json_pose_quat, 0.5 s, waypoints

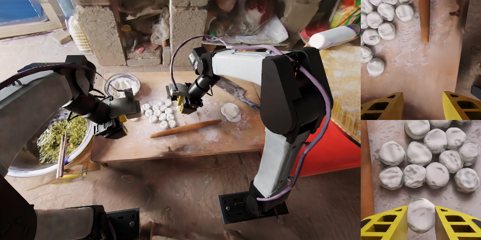R 361 -47 50, -4 49 -87, 100 7 -1, 23. L 266 151 117, 5 -42 -91, -99 -13 1, 38. Camera 3 40 587, 49 -12 -86, -14 -99 6
{"right": {"position": [0.361, -0.047, 0.050], "rotation": [0.189, -0.659, -0.708, -0.169], "gripper": 0.023}, "left": {"position": [0.266, 0.151, 0.117], "rotation": [0.145, 0.735, -0.643, 0.159], "gripper": 0.038}}

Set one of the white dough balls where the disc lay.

{"right": {"position": [0.290, -0.067, 0.064], "rotation": [0.123, -0.849, -0.464, -0.220], "gripper": 0.022}, "left": {"rotation": [0.144, 0.735, -0.643, 0.159], "gripper": 0.039}}
